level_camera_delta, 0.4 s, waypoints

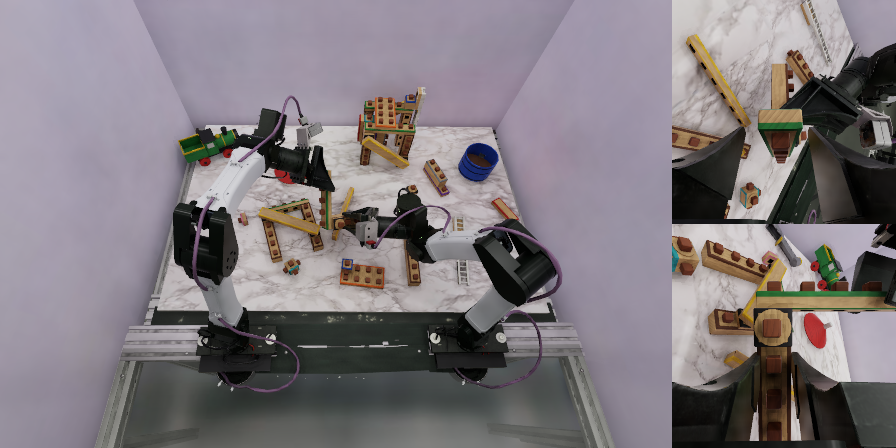R 48 809 457, -96 20 17, -1 -69 72, 31. L -13 726 524, 85 51 14, 49 -65 -59, 66. Camera 939, 2 87 48, 100 -2 0

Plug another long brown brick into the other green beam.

R501499501499501501469 L502502496501498503500
